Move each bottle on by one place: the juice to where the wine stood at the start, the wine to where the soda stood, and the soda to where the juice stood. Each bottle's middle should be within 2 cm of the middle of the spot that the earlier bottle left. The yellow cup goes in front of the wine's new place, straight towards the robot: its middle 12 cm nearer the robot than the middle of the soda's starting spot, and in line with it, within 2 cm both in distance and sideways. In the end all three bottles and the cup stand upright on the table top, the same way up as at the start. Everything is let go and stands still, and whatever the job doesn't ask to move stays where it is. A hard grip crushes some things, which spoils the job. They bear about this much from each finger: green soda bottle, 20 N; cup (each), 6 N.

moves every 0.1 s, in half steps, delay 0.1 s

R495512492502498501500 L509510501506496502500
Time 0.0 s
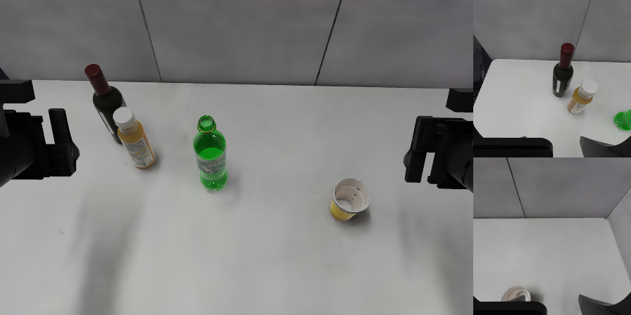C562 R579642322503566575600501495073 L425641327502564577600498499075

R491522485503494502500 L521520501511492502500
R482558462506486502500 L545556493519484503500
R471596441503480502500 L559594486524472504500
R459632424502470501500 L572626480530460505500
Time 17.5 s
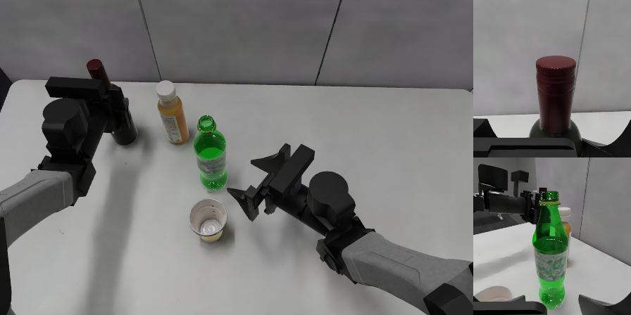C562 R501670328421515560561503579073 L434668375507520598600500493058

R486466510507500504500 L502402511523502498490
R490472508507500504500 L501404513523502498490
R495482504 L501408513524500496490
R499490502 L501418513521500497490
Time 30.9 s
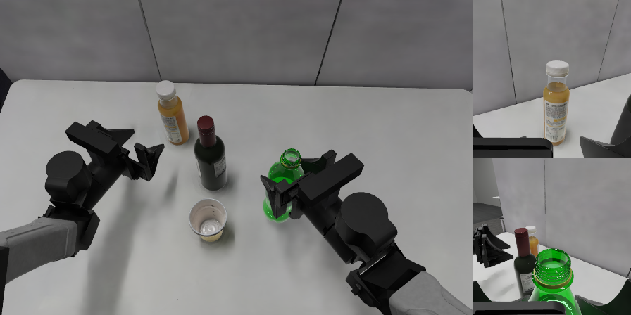C562 R517652323445512583583502555060 L455672352549510587587497451074

L516502522
L507502514
L505500515
L505500515
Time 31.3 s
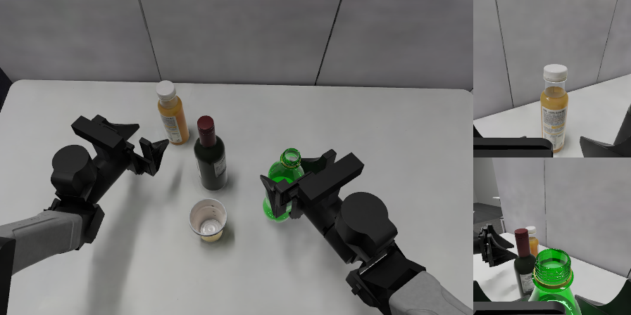C562 R517652323445512583583502555060 L457672354550509586587498450074

L505500515
L505500510
L503502507
L502502504
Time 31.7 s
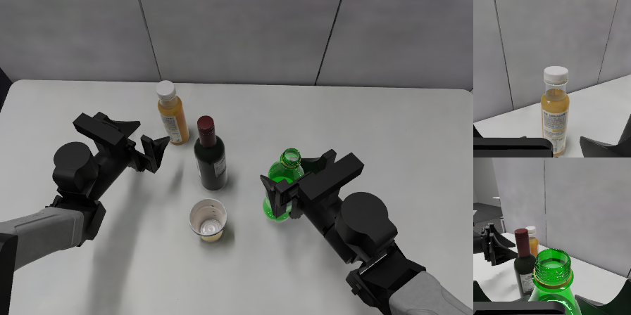C562 R517652323445512583583502555060 L458671356550508586587499450074

hold
hold
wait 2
L511500512
L520498525
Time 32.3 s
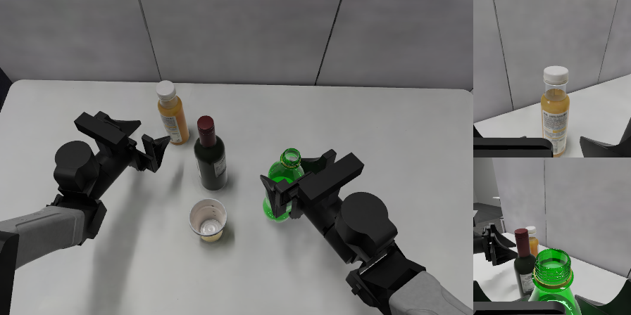C562 R517652323445512583583502555060 L458671357550509586587499450074

L533496548
L542496565
L539496565
L531498558
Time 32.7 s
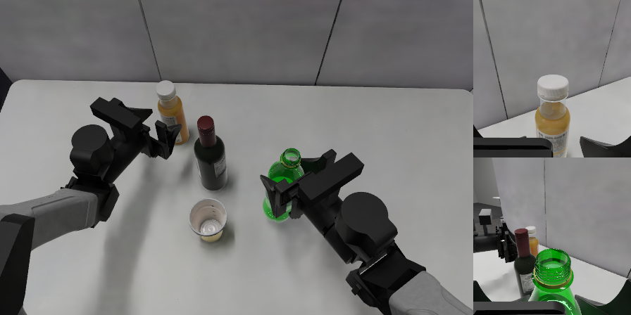C562 R517652323445512583583502555060 L465671365551509586586499449074

L521500545
L516500534
L508502517498498499467
L502502508498498499467
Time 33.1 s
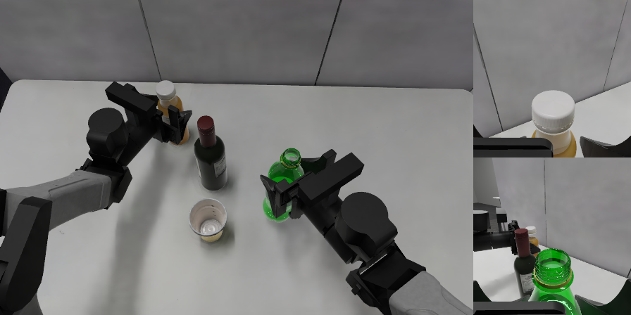C562 R517652323445512583583502555060 L469671372551509586586500449074

L499502502499498497482
L500502500499500497493
L500502500499500497493
L500502500499500497493
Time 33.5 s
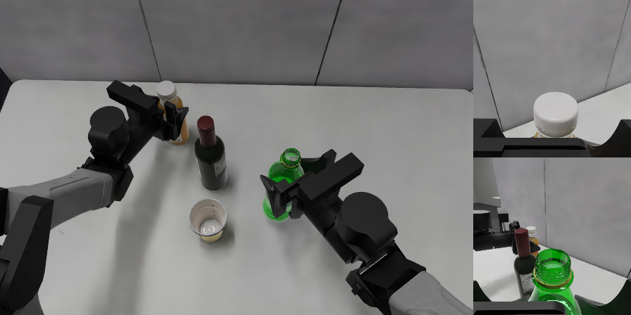C562 R517652323445512583583502555060 L469671373550509586587500450049

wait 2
L500494500
L499484502
L499462502
L499440502
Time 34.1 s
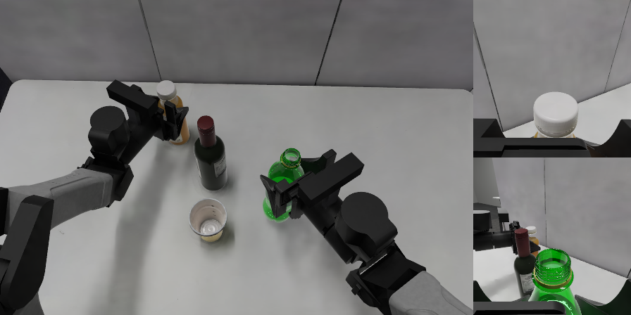C562 R517652323445512583583502555060 L469671373550510586587499450049

L498432499
L498424496507500497490
L498424496509500497490
L498426499512500496490
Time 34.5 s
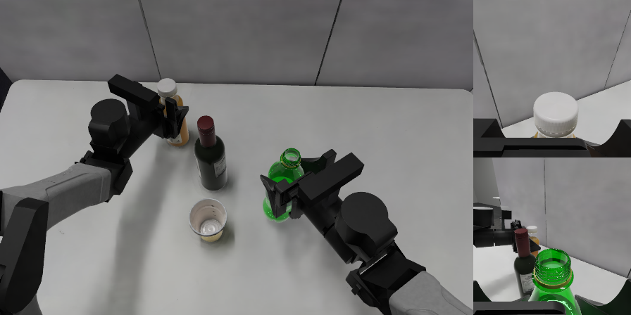C562 R517652323445512583583502555060 L469671373550515586587497450049

L499426502515500495490
L499426502515500495490
L499426502515500495490
L499426502515500495490
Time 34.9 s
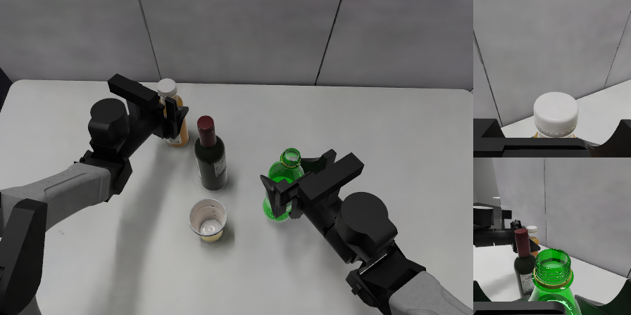C562 R517652323445512583583502555060 L469671373549516585587497450049

L499426502515500495490
L499434502514500497490
L501454503511502498490
L501480503
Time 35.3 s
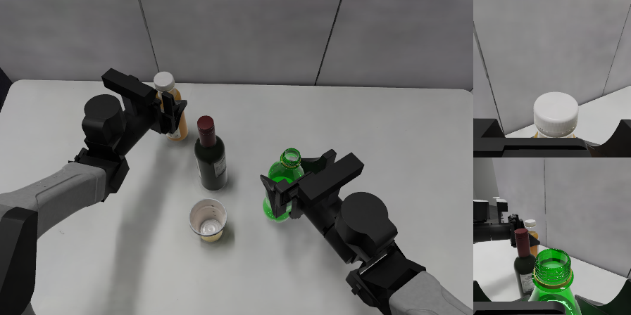C562 R517652323445512583583502555060 L469663373550511586587498450049

hold
L502508501
L502508501
L502508501
L502506501
L503506499
L503508499
L502506501
L500508500
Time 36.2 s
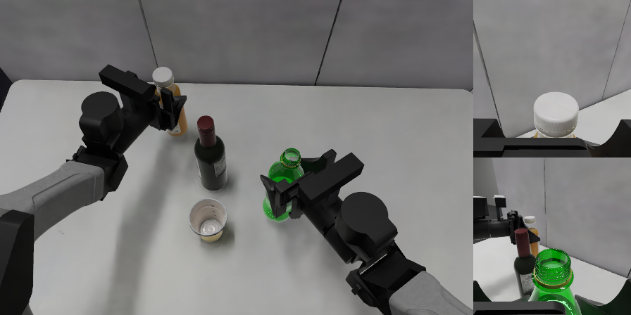C562 R517652323445512583583502555060 L469661373550509586587499450049

L500508500
L500508500
L500508500
L500508500
L500508500
L500508500
L487508501497494501490
L476508501497490501490
L445508500497480501490
L415510500497468501490
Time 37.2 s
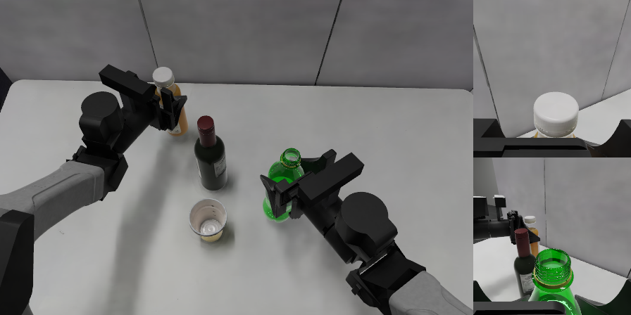C562 R517652323445512583583502555060 L469661373550509586586499450049

L373512497497454501490
L348510492497444501490
L350496489500444500490
L363480491503446499490
